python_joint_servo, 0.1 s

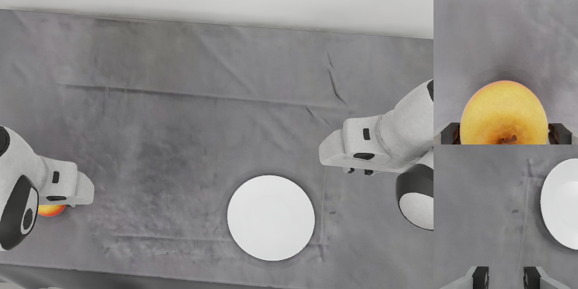R joints -92 46 73 -153 -66 143 -93, 379 -241 93, -1 20 -98, 4 98 19, 30. L joints 35 15 -9 -160 29 174 42, 333 367 45, -1 1 -100, 1 -100 -1, 75. Camera 60 38 951, 40 0 -92, -1 -100 0
right.servo_j([-1.607, 0.798, 1.279, -2.671, -1.149, 2.495, -1.625])
right.gripper.move(0.030)
left.servo_j([0.606, 0.257, -0.151, -2.800, 0.515, 3.039, 0.729])
left.gripper.move(0.075)

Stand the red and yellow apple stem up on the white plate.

right.gripper.move(0.031)
left.servo_j([0.598, 0.300, -0.140, -2.770, 0.526, 3.057, 0.722])
left.gripper.move(0.068)
